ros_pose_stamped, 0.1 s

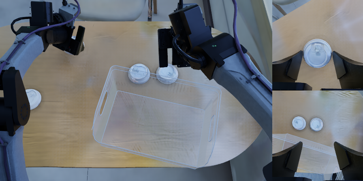R 417 -118 216, 67 4 -74, 7 -100 1, 86. L 584 247 59, 60 -35 -72, -50 -87 0, 81. Camera 0 10 848, 44 0 -90, 0 -100 0
right_pose: {position: {x: 0.4169, y: -0.1178, z: 0.2161}, orientation: {x: -0.933, y: -0.036, z: -0.359, w: 0.010}}
right_gripper: {position: 0.0864}
left_pose: {position: {x: 0.5838, y: 0.2470, z: 0.0585}, orientation: {x: 0.895, y: -0.238, z: 0.363, w: 0.099}}
left_gripper: {position: 0.0809}

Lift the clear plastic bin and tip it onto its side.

right_pose: {position: {x: 0.3872, y: -0.1350, z: 0.2549}, orientation: {x: -0.921, y: 0.006, z: -0.389, w: -0.001}}
right_gripper: {position: 0.0869}
left_pose: {position: {x: 0.5758, y: 0.2265, z: 0.0962}, orientation: {x: 0.873, y: -0.286, z: 0.375, w: 0.126}}
left_gripper: {position: 0.0623}
